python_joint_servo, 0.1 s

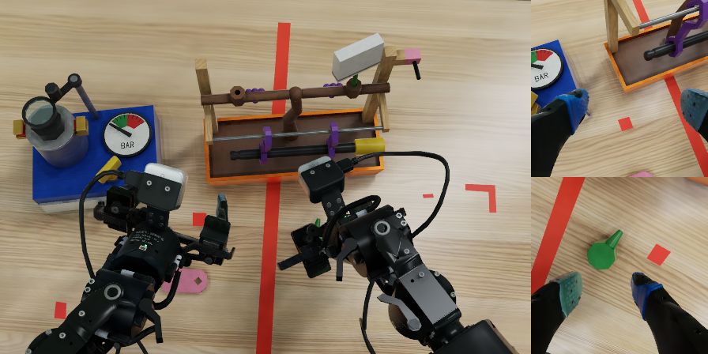R joints 14 24 -41 88 31 -6 -64, 270 -82 62, 25 18 -95, 47 -88 -5, 38. L joints 8 -31 33 106 -26 22 23, 299 93 137, 81 -22 -55, -25 -97 2, 77. Camera 54 -15 910, 33 2 -94, 6 -100 0
right.servo_j([0.244, 0.424, -0.713, 1.527, 0.535, -0.111, -1.122])
right.gripper.move(0.038)
left.servo_j([0.143, -0.544, 0.578, 1.842, -0.446, 0.383, 0.394])
left.gripper.move(0.077)

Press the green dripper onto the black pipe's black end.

right.servo_j([0.289, 0.401, -0.778, 1.519, 0.482, -0.093, -1.182])
left.gripper.move(0.078)
